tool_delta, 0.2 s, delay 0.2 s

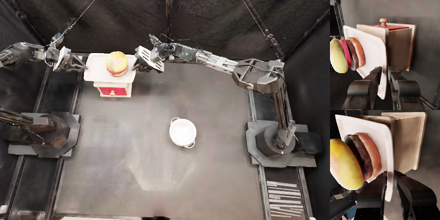R -121 728 482, -77 64 1, 64 77 -3, 7. L -339 729 481, 78 62 10, -63 78 2, 10. Camera 871, 2 93 37, 100 -2 0

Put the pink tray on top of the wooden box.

R505490494503502500493 L502499502501502500490
